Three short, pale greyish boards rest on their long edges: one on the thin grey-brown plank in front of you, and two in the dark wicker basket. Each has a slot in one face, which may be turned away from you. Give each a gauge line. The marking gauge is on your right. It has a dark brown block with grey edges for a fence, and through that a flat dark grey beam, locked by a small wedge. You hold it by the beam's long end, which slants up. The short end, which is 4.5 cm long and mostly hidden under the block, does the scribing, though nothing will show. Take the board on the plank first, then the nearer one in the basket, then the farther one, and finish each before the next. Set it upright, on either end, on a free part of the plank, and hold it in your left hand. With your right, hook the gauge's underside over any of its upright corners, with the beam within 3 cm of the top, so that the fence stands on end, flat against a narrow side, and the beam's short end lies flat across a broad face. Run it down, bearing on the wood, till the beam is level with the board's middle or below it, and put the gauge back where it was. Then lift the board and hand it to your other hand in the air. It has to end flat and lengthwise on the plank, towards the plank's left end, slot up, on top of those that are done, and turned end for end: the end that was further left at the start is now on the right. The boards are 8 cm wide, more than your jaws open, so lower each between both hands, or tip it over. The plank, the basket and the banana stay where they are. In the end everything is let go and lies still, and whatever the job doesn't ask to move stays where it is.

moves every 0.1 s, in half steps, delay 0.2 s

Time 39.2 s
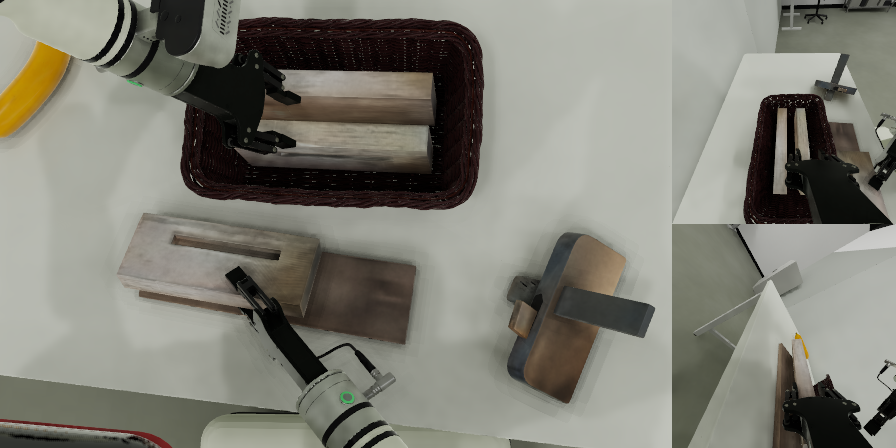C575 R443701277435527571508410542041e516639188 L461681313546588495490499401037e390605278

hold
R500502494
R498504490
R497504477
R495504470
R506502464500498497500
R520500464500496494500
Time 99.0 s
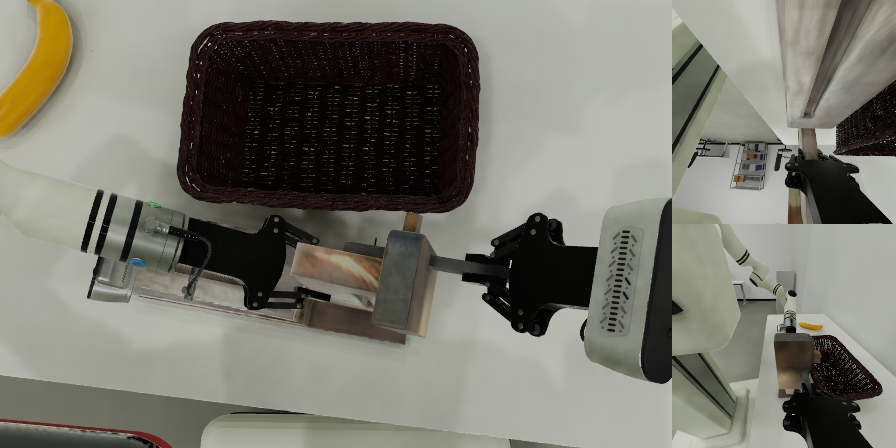C575 R502664274424562518520496598009e574594210 L470688276587545479523501597028e370628255

hold
hold
hold
R499500501
R497500503
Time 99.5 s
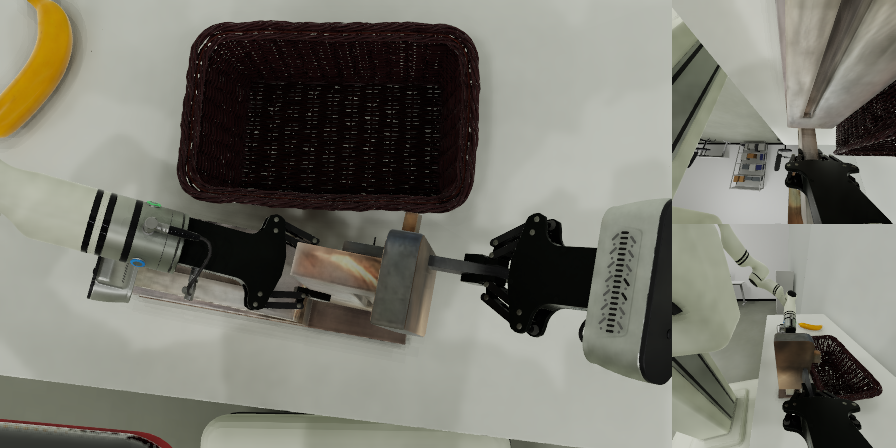C575 R502664274424562519521496598009e574594210 L470688276587545479523501597028e370628255

R494502503
R493502502
R490502502
R490500502
R500500500
R500500500 L503498497
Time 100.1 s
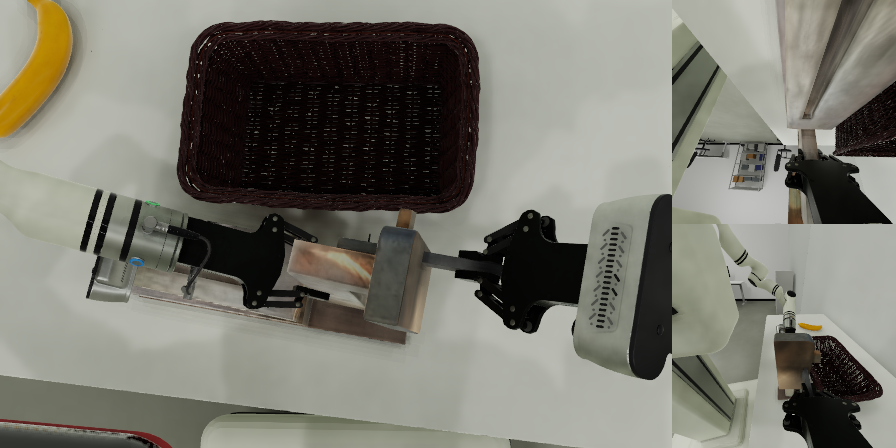C575 R501664275424562519521496598009e574594211 L469688276587545479523501597028e369628255

L503498497
L503498497
L503498497
R498500496
R498500490
R498506490
R498510493
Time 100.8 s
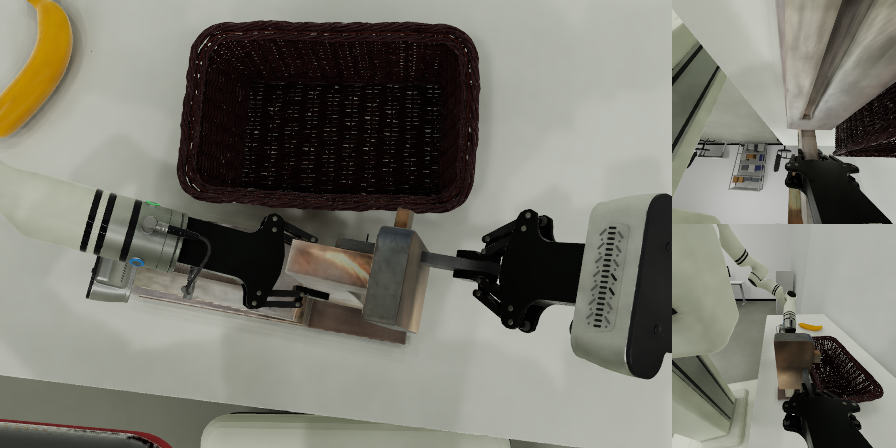C575 R500664275424562519521496598009e574595211 L469689276587546479523501597028e369628255

R498520493
R500526494 L503498500
R500534494 L503496500
R500538494
R500542494
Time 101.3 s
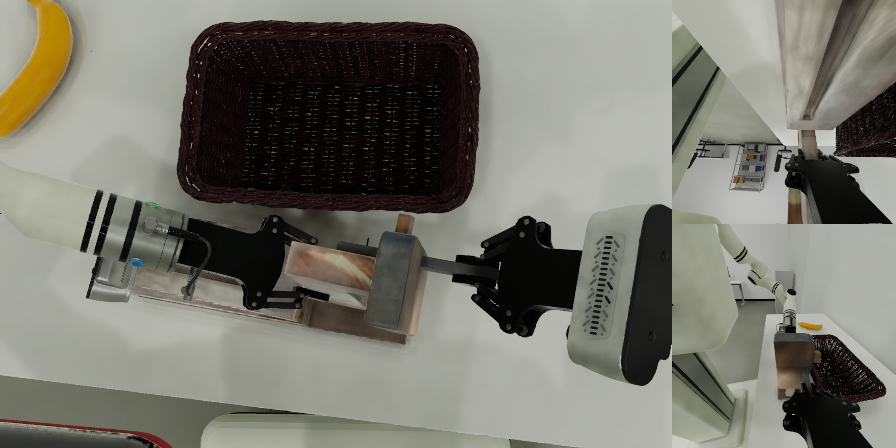C575 R500668274424561519521496598009e573597210 L469689276586546479523501597028e370628255

R498544496
R498546496
R498544496
R498542496e493518510
R498538496e496514510
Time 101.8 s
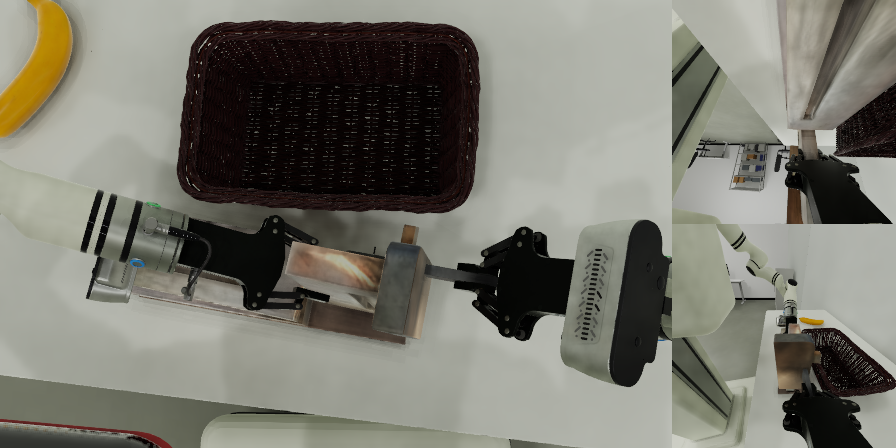C575 R500679274424562519521496598009e571604212 L469689276586546479523501597028e370628255

R498528496
R498522496
R498520496
R498520496
R498516496
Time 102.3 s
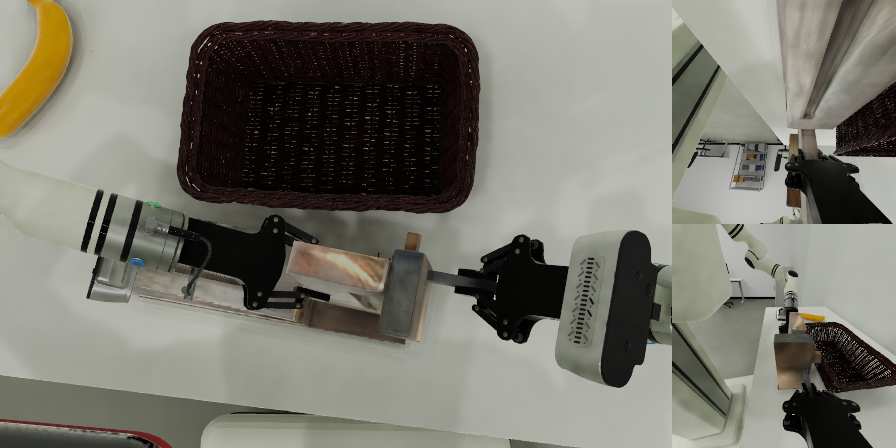C575 R500686274424562519521496598009e570608213 L469688276587545479523501597028e370628255

R498516496
R498516496
R498516496
R498508496
R500504494
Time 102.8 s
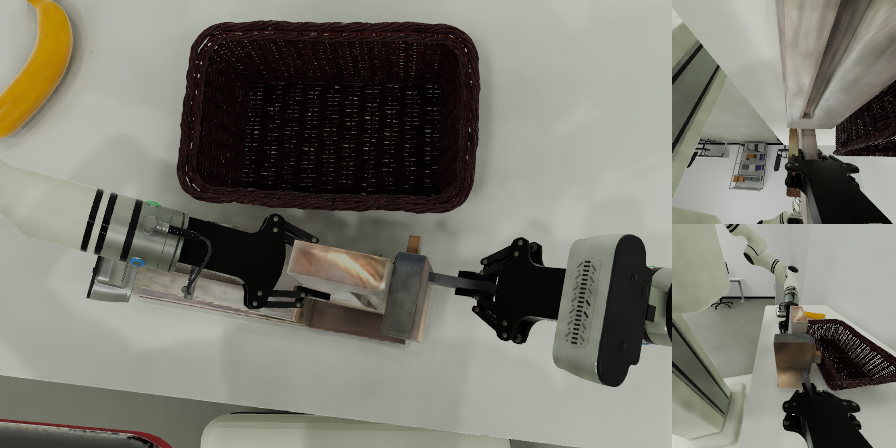C575 R500689274424562519521496598009e569610214 L469688276587545479523501597028e370628255

R500502494
R498502496
R498502496
R500502494
R498502496
R498502496
R498502496
R508500497
R518500501501500499492
R531498505507498493492
R540496507512498490492
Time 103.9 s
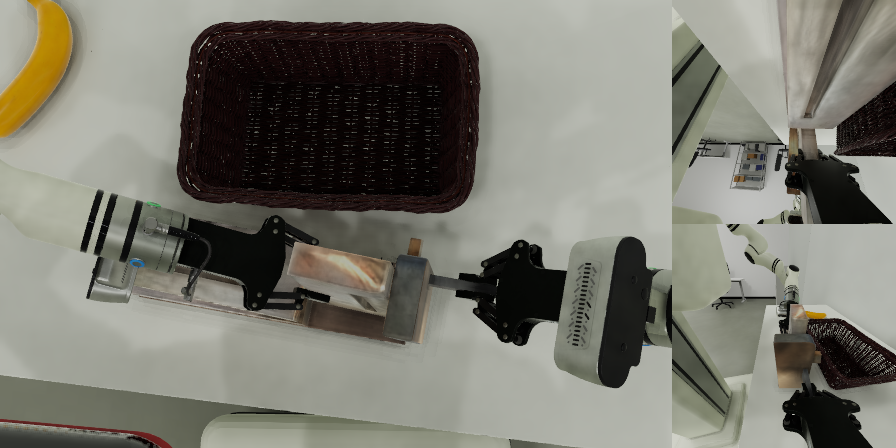C575 R501690274423562519520496598009e569610213 L470688275587545478524501597028e370628255

R541494506519498482492
R538492506525498479492
R536490506529496475492
R534492505529498475492
R531490505529496475492
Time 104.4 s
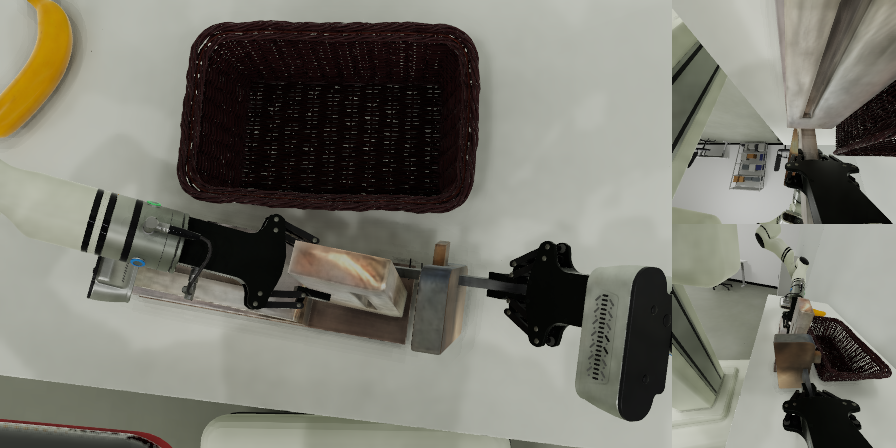C575 R508689274431567525514479597009e570606208 L470688276587545479523501597028e370628255

R531490505529496475492e503464459
R530492506532496475492
R528494502529494475492
R528496499528492477492
R528496502530492476492
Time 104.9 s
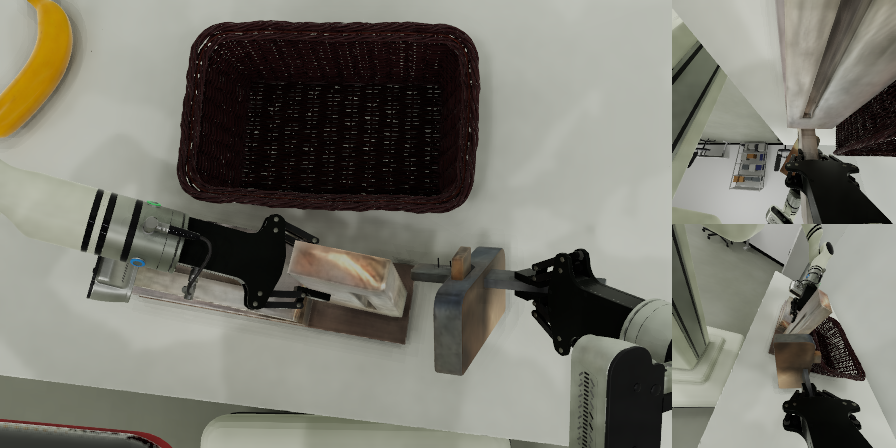C575 R514687274444572540501452588009e570599197 L470688276587545479523501597028e370628255

R527498501530494476492
R524496501528492477492e479498455
R526496502528492477492e476502458
R526498502528492477492
R524500501528494477492
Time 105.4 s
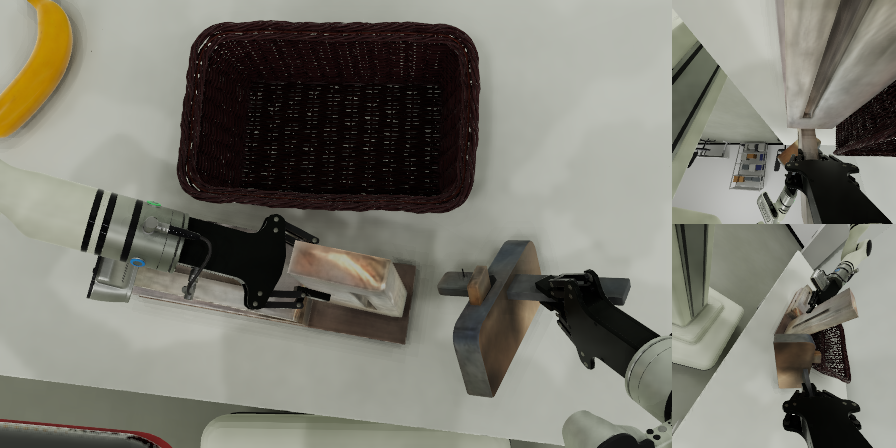C575 R519687273454572552479434572009e565599185 L470688276587545479523501597028e370628255

R526498502526494475492
R526500502525496474492
R526500502525496471492
R526502502523498470492e454514462
R526500502522498471492e447518463
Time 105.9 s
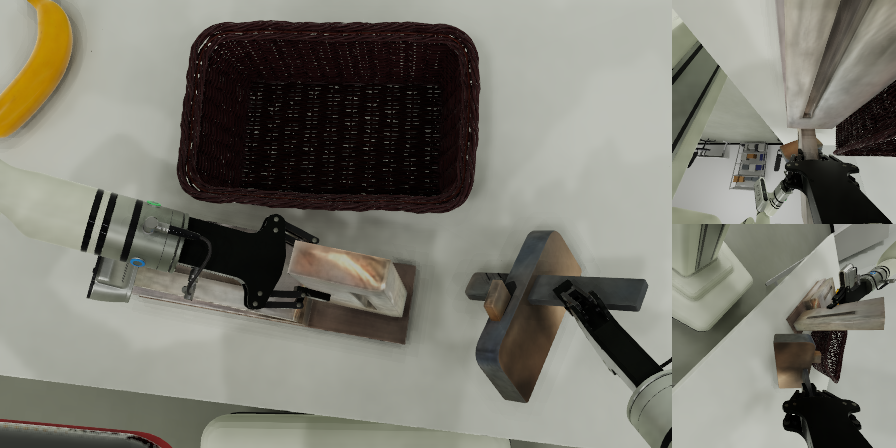C575 R523688272464567564456427552009e555603174 L470688276587545479523501597028e370628255

R523504499520498473492
R523510497521498475492
R517516494514500483492
R513514493508504491492
R510512493507504493492
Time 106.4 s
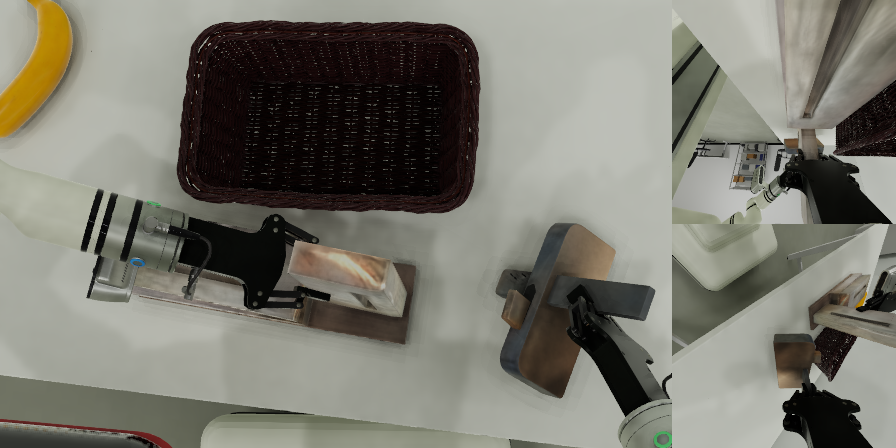C575 R527690271476561575434433534009e538611165 L470688276587545479523501597028e370628255

R513510495504504496492
R510510495
R508510497503502497492
R507510496
R508506497
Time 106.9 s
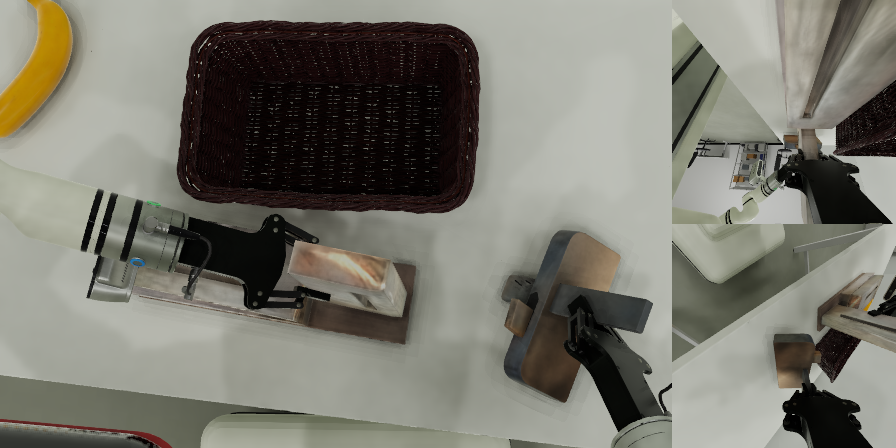C575 R527693270478560577431434531009e530614164 L470688276587545479523501597028e370628255

R510502498
R511500500
R511500500
R510500501
R510500501
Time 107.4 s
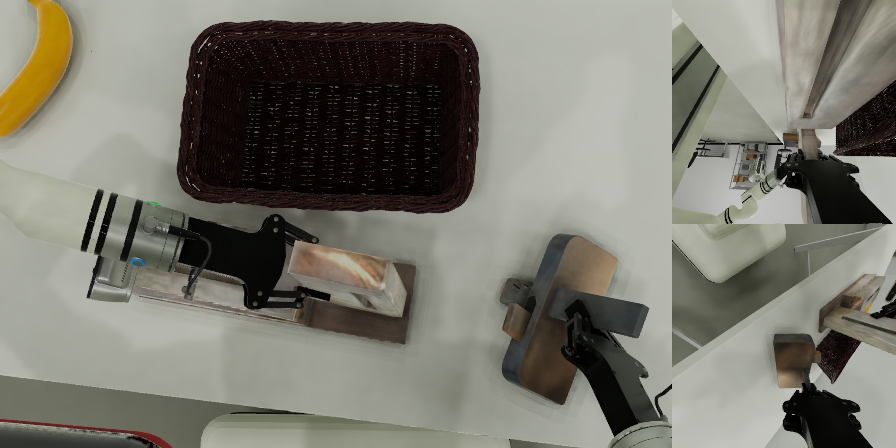C575 R526694269478559578432434531009e528616164 L470688276587545479523501597028e370628255

R508500500
R506500500
hold
hold
hold
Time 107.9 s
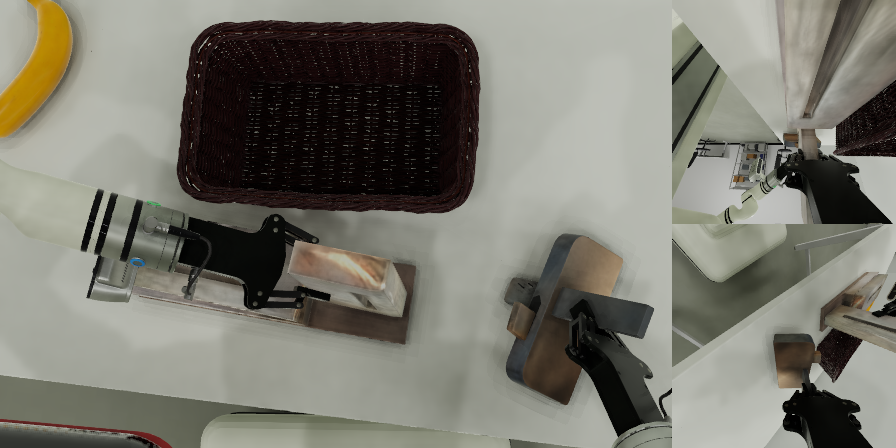C575 R528694269479559578432434532009e528615164 L470688276587545479523501597028e370628255

hold
R500498500500500500540
R500498500500500500540
R500500500500500500537
R501502499499500499517
R503494489497498500505
R501488482
R503478470493492502500 L500490500
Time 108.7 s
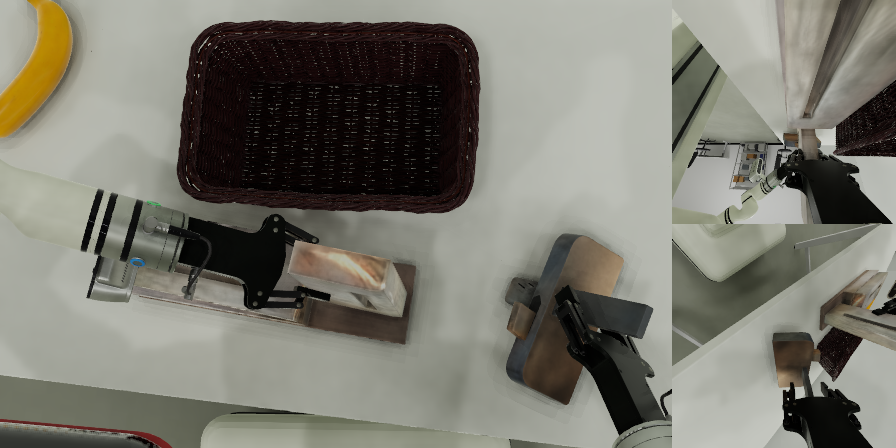C575 R528693269479559578432434532051e529615163 L470688276587545479523501597028e369628255

R503470465487486505500 L500480500
R498466465487476505500 L500468497500502503490
R486464468492472506500 L500464494499502507490
R472464477502468507500 L503458494497506511490
R461468483509466505500 L503458494495508514490
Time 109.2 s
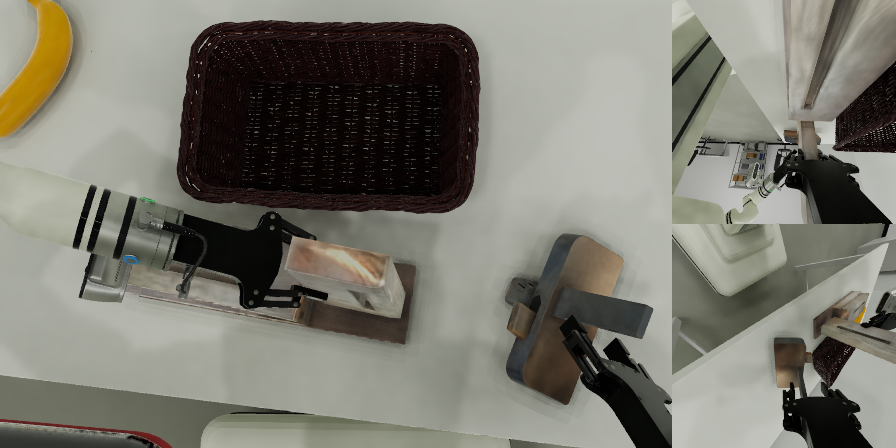C575 R527686261466564569430434527052e537606162 L470682275586546478523504597028e367624258

R456472486513466507500e520502514 L507458493495508517490
R452470487519466507500e519508515 L507462490494510521490
R450470489519466507500 L508466488492512526490
R449472487519466507500 L508472488492514529490
R450470492520464505500 L505472486491514527490
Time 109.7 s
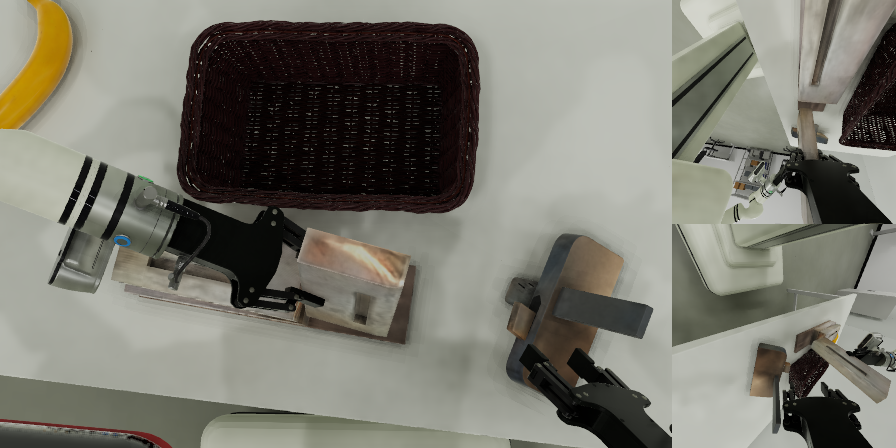C575 R516678257443553563429429496052e543605165 L471673273575558468526518595028e368613268

R452470493521466506500 L501474487489512526490
R453470500521466506500 L494476489489512526490
R455472501519466507500 L488476489489514526490
R456472508520464505500 L484478488488512527490
R458474510521464506500 L481478488488512527490
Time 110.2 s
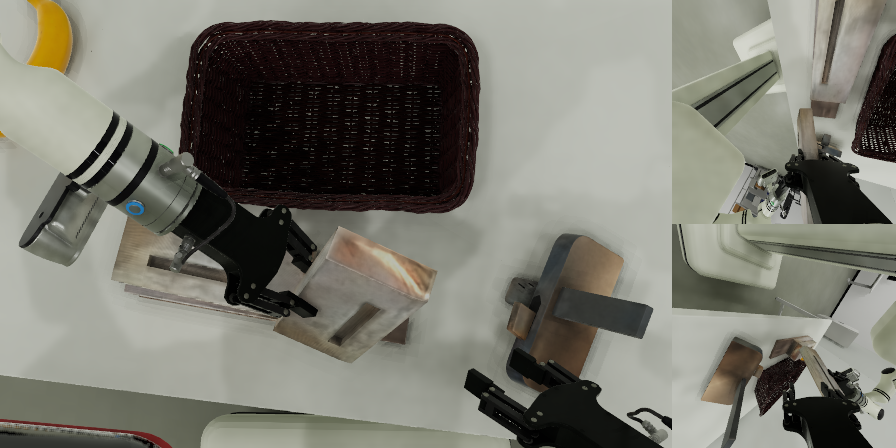C575 R505672255425541552437430466052e548610171 L470667270557569456529533590028e379601278

R461474512521464506500 L478480488489512526490
R459472511520464505500e537520565 L480482489488512524490
R458472513521464504500e536516570 L483486489488510522490
R461474510521464504500 L486486489491508519490
R454478511518466504500 L490490490493508513490
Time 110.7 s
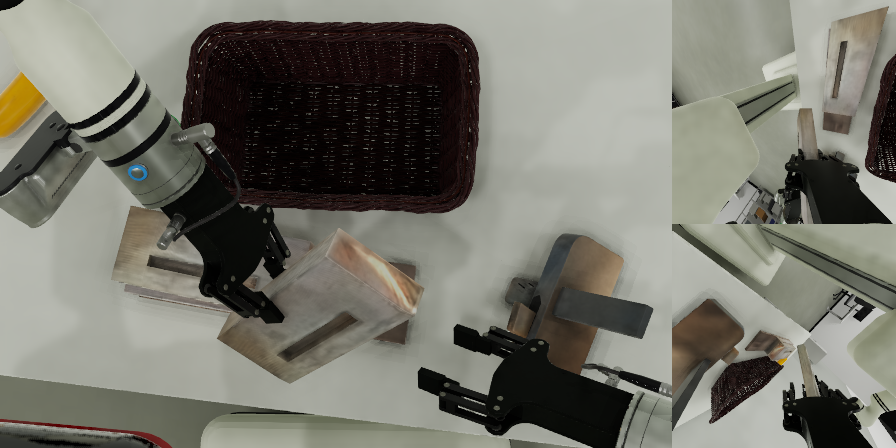C575 R494664257409529531458438434052e556617186 L463662268534574443527551582028e393592282

R449482513516472504500 L493494493496506507490
R463492507509482503500 L497498494
R469498504504490501500
R469502504503494500500
R469500507504494501500
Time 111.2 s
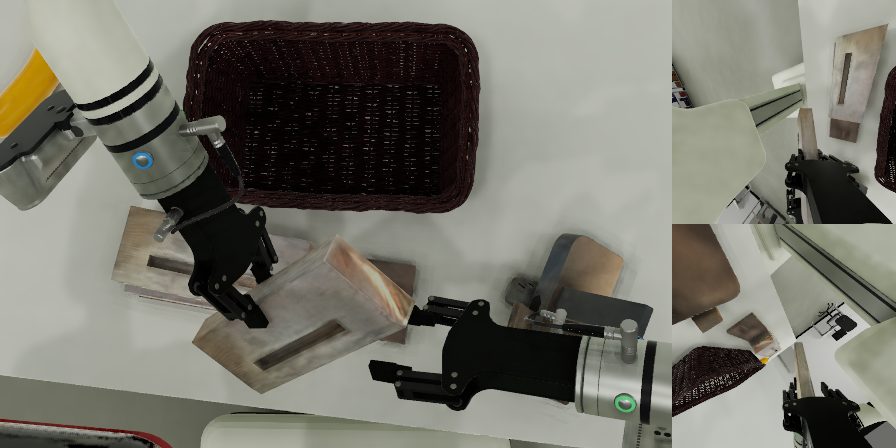C575 R485661260404524516473445421052e559621198 L461661267527574439526555579028e400590282

R475502504503494500500
R480502503
R483502503
R484502502
R483502500
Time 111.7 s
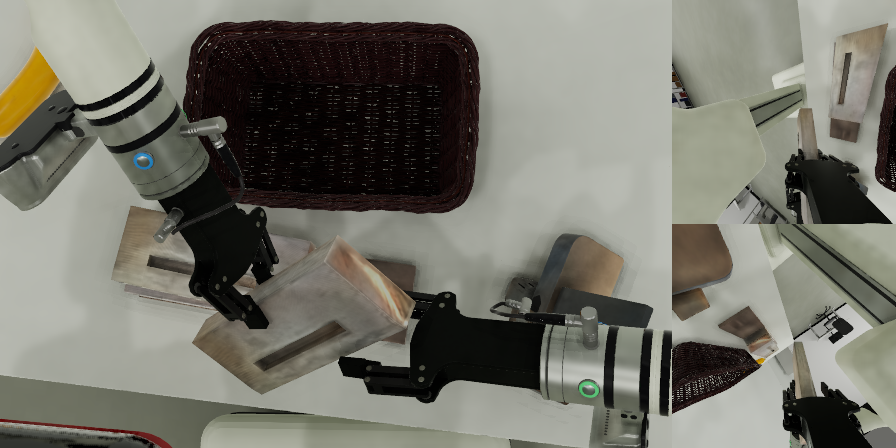C575 R480661261404523513476447419052e558623201 L461661266527574439526555579028e400590282

R484504502
R487504502
R492502500
R494502500
hold
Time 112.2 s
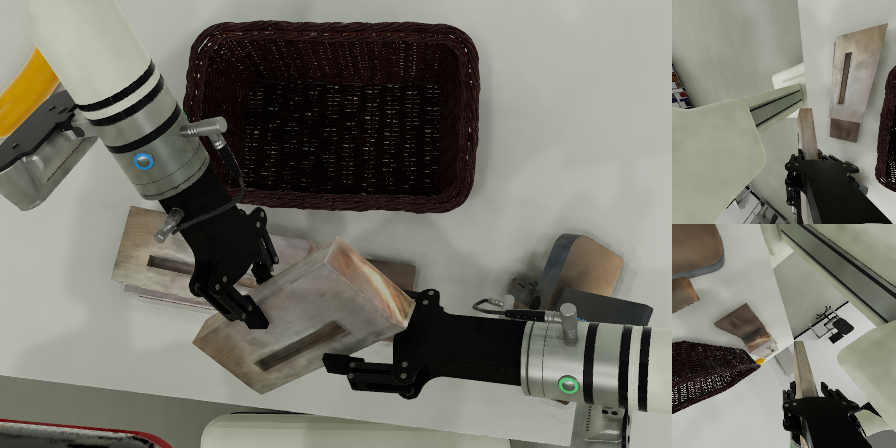C575 R477661261404523513476447419052e557624201 L461661266527574439526555579028e400590282

hold
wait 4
R500500500500500500460
R500500500501500501460
R500500500501500501460
R501498499500500500473
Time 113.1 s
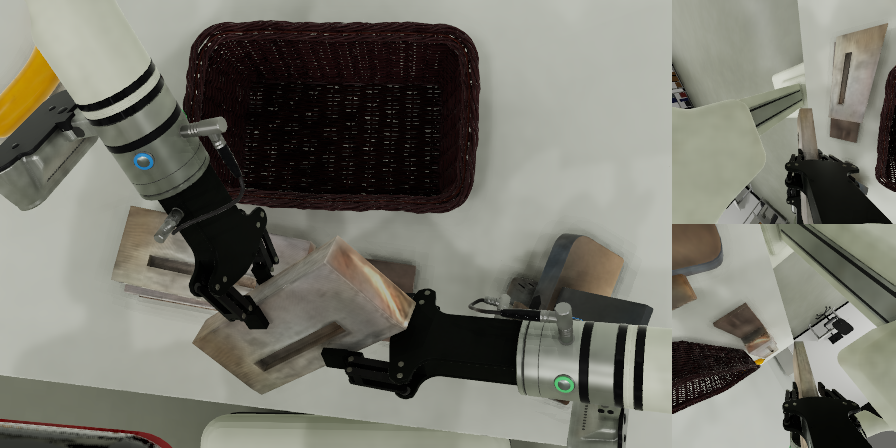C575 R476661262404523513476447419028e557625201 L461661266527574439526555579028e400590282

R501498499500500500473
R500498500500500500473
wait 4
L500500500501500501515
L500500500500500503515
L501500501500500500513
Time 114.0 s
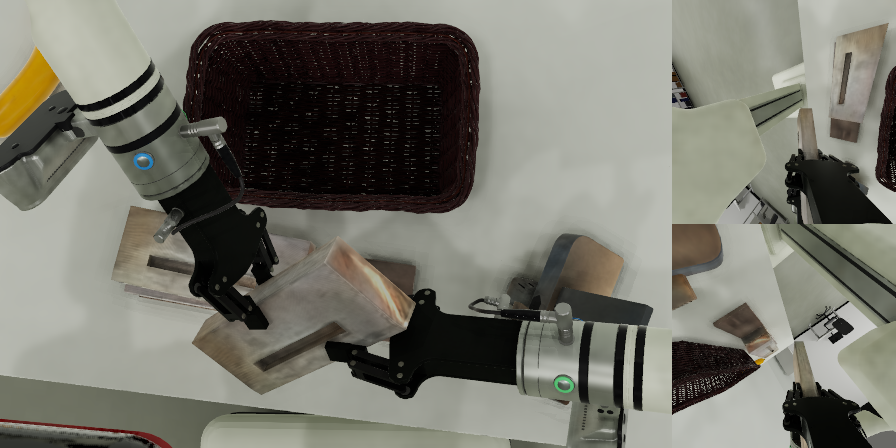C575 R476661261404523513476447419028e557625201 L461661266527574439526555579028e400590282

hold
hold
hold
hold
L493494507
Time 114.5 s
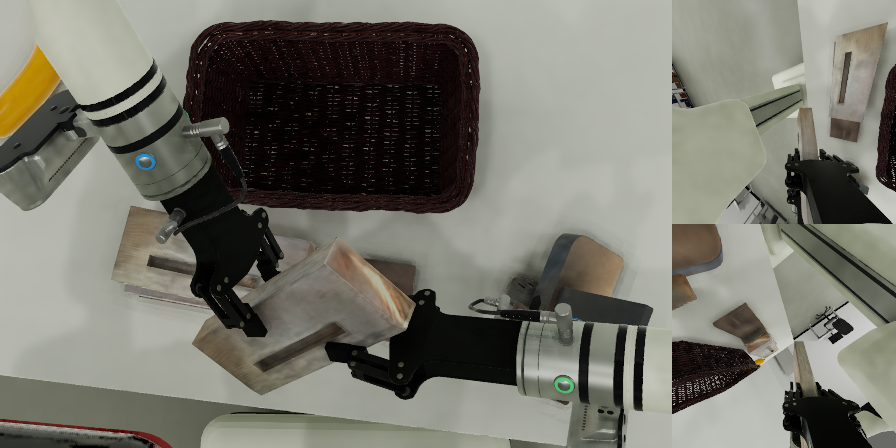C575 R476661261404523513476447419028e556625201 L462661266527574439527555579041e400590282

L488486513
R497502500497502503490 L477470525
R493504502493504504490 L468456531
R486508503489508509490 L458448532
R482510505485512510490 L454446528
R483508503486512509490 L462456522
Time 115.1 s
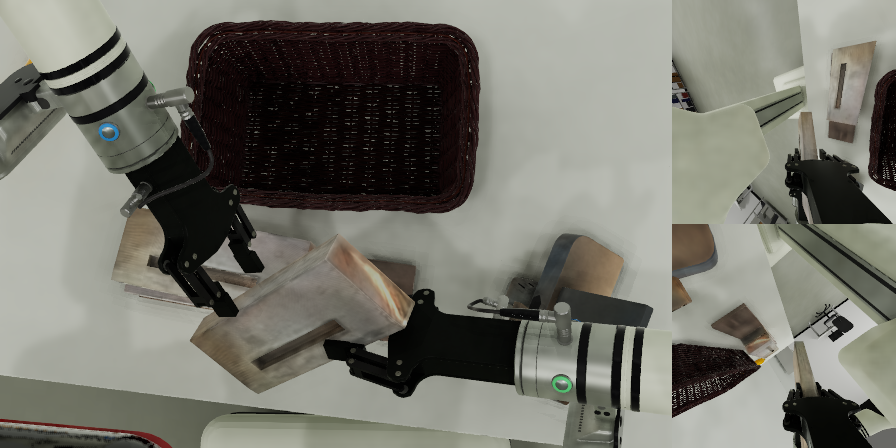C575 R475662262403522514476444421028e556625201 L456655271527574438526556579041e398587283

R479510505482516513490 L462456517
R471514508475520518490 L458452513
R465518508472522521490 L463460510
R466516509472522521490 L473474508
R468518508472522521490 L489488503
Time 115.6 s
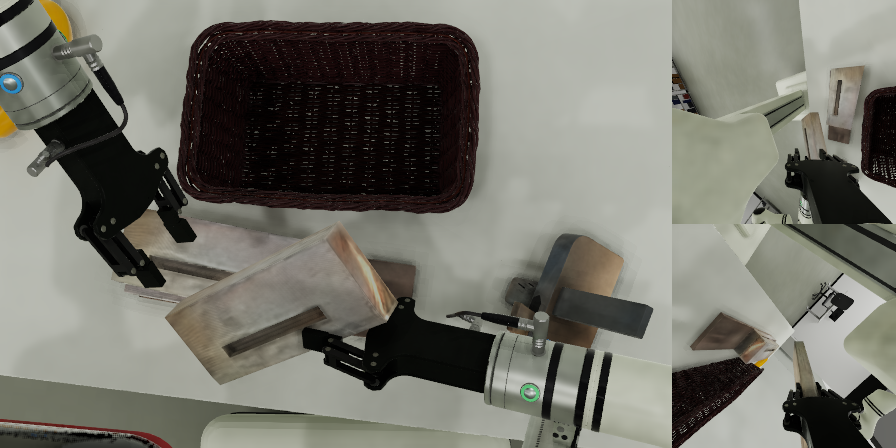C575 R469665264405513527473427438028e548630195 L445642275527574439526555579041e391580283

R466518509474522519490 L496496502
R466518509471522519490
R466516509471524519490e462508473
R466518509472524518490
R465520508471522519490
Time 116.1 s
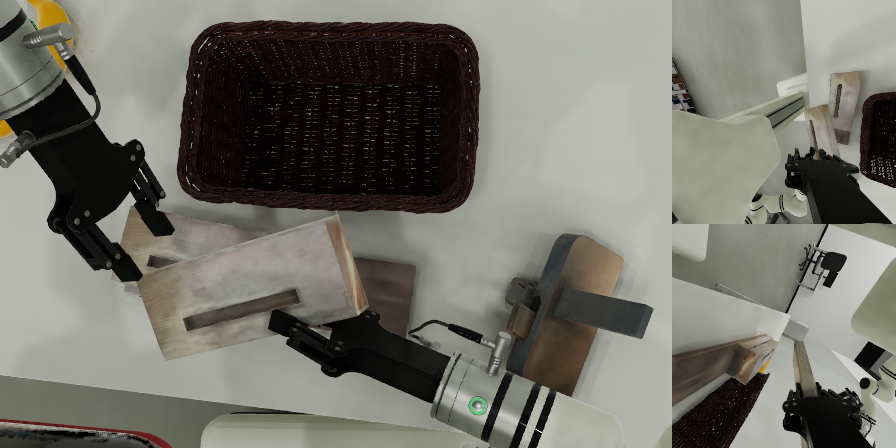C575 R462669267409506542476411461028e539633190 L443641275527574439526555579041e390579283

R465520511471522519490
R465522511472522518490
R464522512472522518490
R462520511471522519490e461502486
R462520511471522519490e466500487
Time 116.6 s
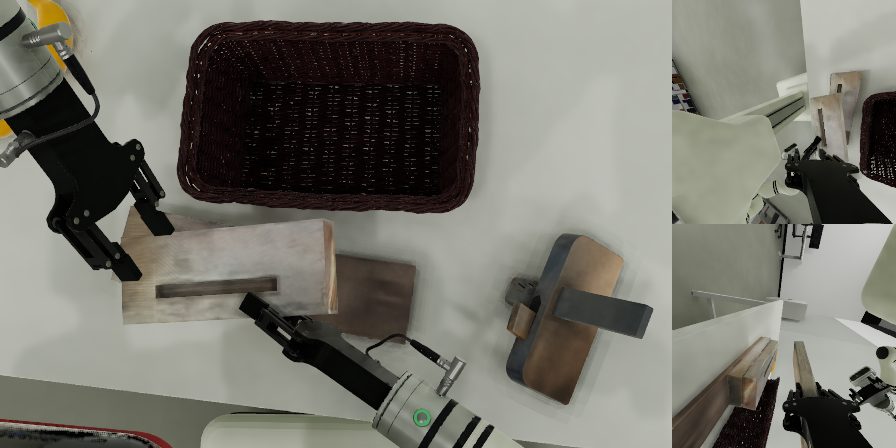C575 R454675270419506558485402489028e528635184 L443641275527574439526555579041e389579283

R463522510472520518490
R468524511472516515490
R471522511474512513490
R478516509480508509490 Le503490500
R482512508486504506490e506504508 Le503488500
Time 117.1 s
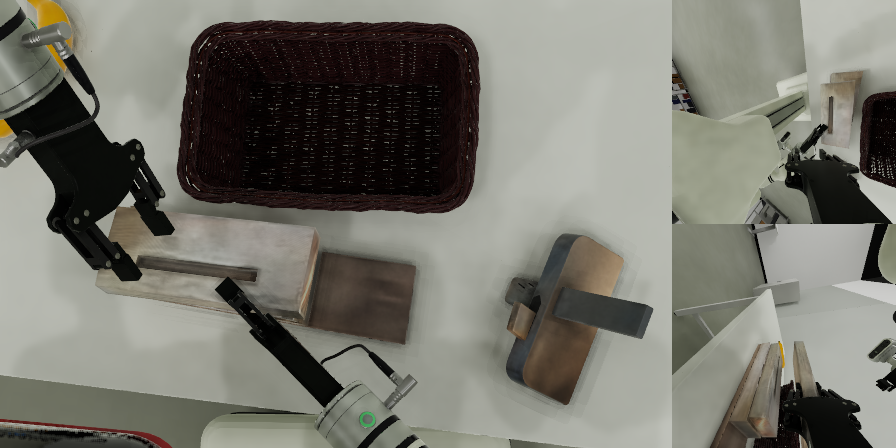C575 R447682274429512570500401516028e519635181 L443641275527574439526555579041e389579283

R486512506487502505490e514506511
R486510503489500503490
R487508502492500503490
R487506502494498503490
R487506502494498503490
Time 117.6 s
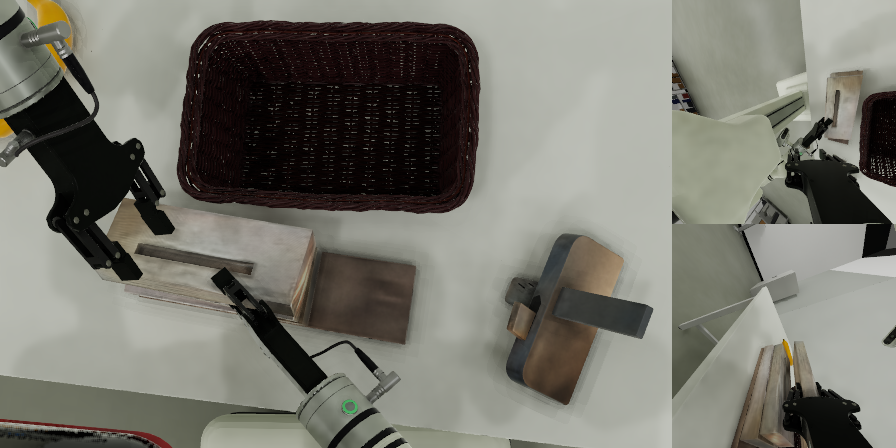C575 R444686276432518571506405530028e519636182 L443641275527574439526555579041e389577283

R486506503493498502490
R489504503494498500490e517506514
R492500500e514504511
R496500496
R494500495
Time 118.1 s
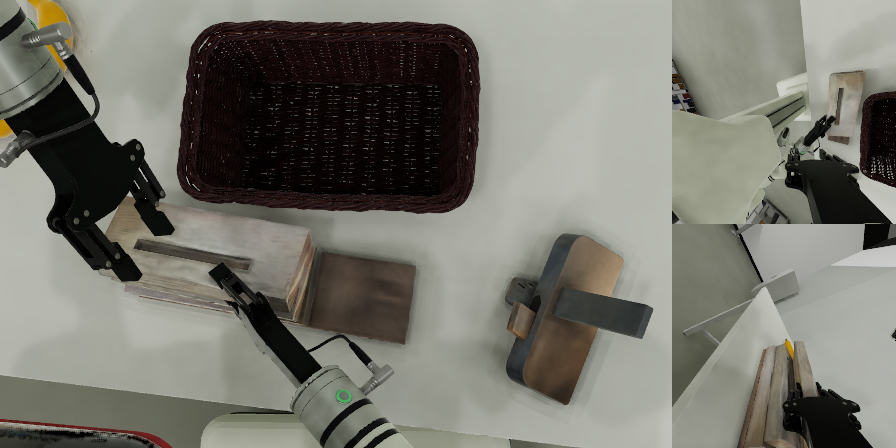C575 R443688277432521570507407535028e520637184 L443641275527574439526555579041e389577283

R494500495
R494500495
R496500496
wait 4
R500500500501500501514
R500500500501500501509
R502498504499502501507
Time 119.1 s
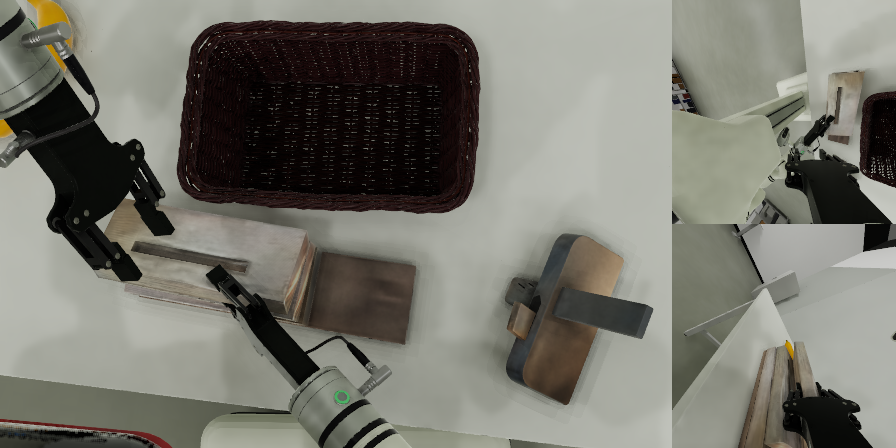C575 R442688276431521569506407535028e521637184 L443641275527574439526555579041e389577283

R502498504
hold
hold
R501502496
R500502492
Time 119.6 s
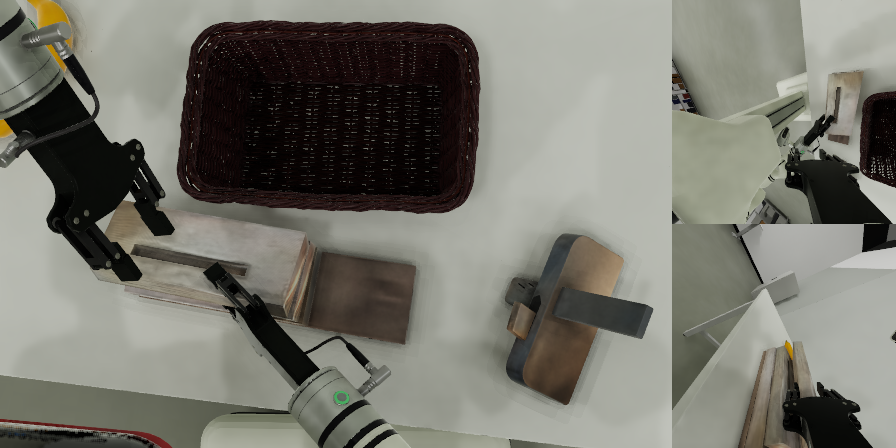C575 R442688276431521569507407535037e521637184 L443641275527574439526555579041e389577283

R497502477
R493504469
R506506462
R520506461e519486482
R519504471e522490491
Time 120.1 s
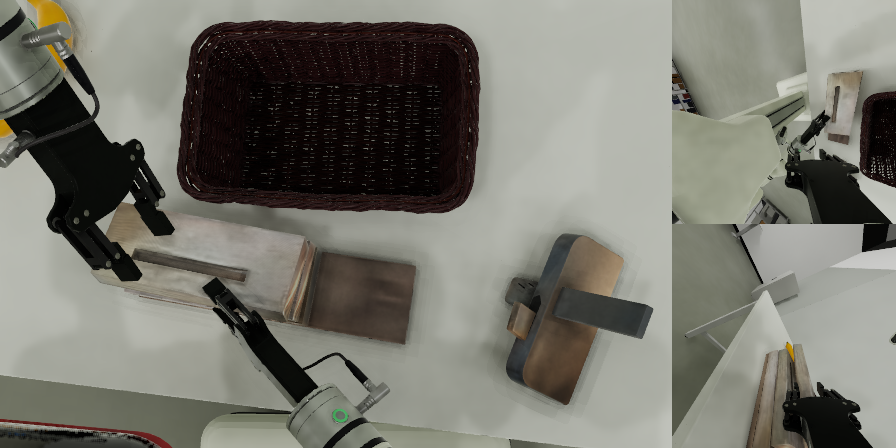C575 R442688271431520570508407535037e520635181 L443641275527574439526555579041e389577283

R522504480
R524502484
R526504487
R522504488
R517504491
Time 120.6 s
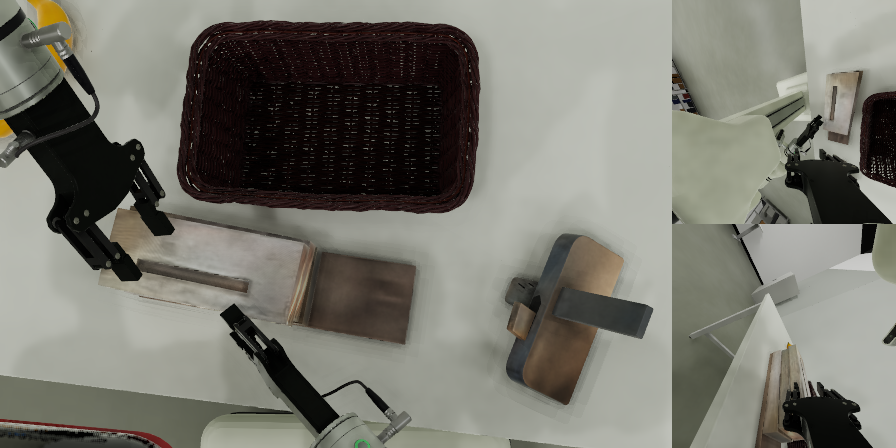C575 R447688266431520569507407535037e523633179 L443641275527574439526555579041e389577283

R517504494
R518504495
R517504494
R517504494
R513502495e518498504
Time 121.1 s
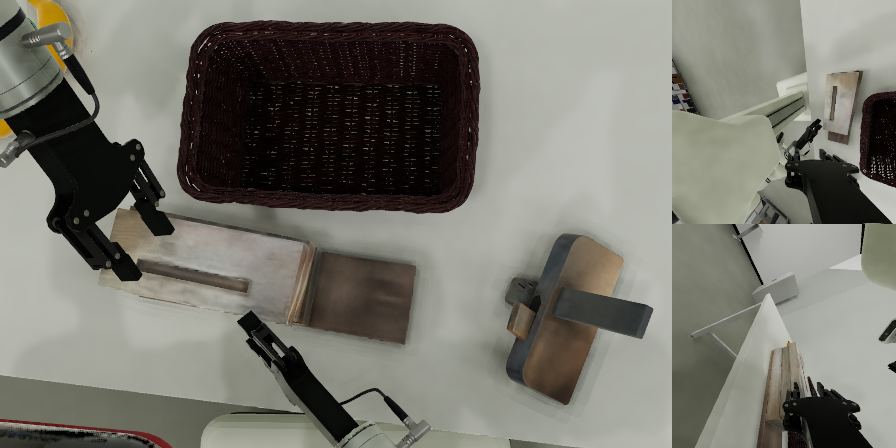C575 R450689265431520570508407535037e526632178 L443641275527574439526555579041e389577283

R507504498e514500505
R501504499
R501504499
R501504499
R501504499
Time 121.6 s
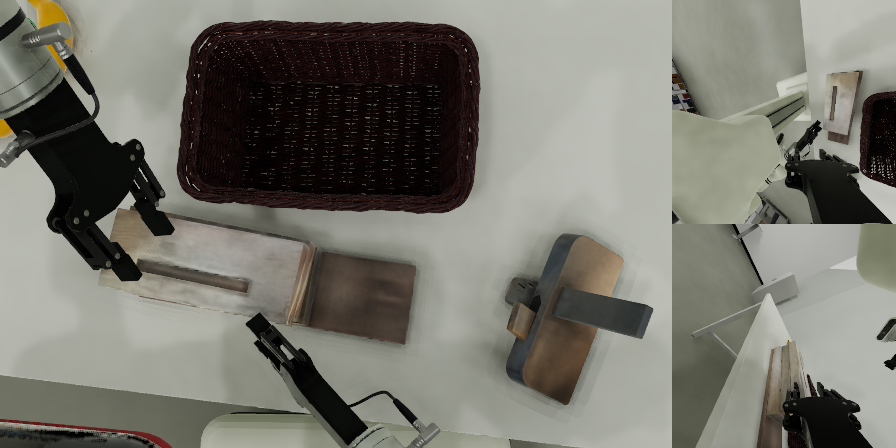C575 R452689264431520570508407535037e528631178 L443641275527574439526555579041e389577283

hold
hold
hold
hold
hold
hold
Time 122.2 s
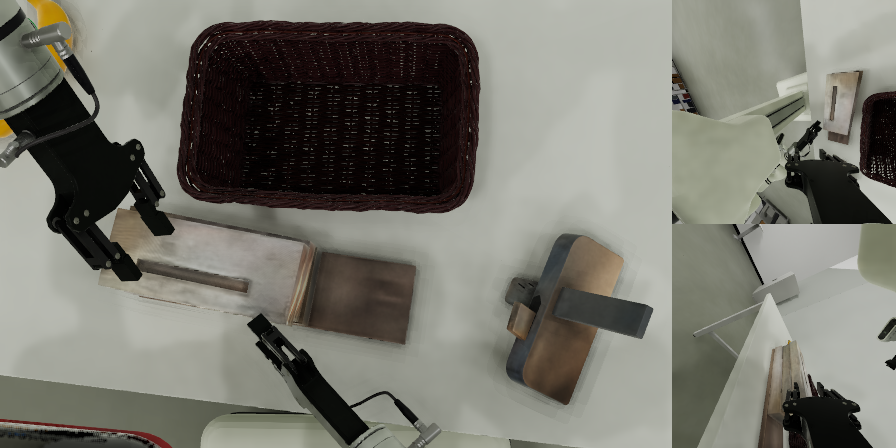C575 R452689264431521570507407535037e528631178 L443641275527574439526555579041e389577283

hold
hold
hold
hold
hold
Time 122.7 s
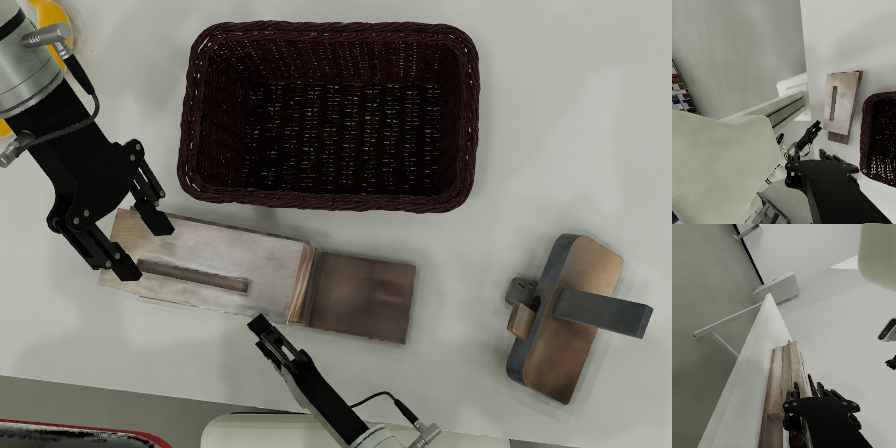C575 R452689264431521569507407535037e528631178 L443641275527574439526555579041e389577283

hold
hold
hold
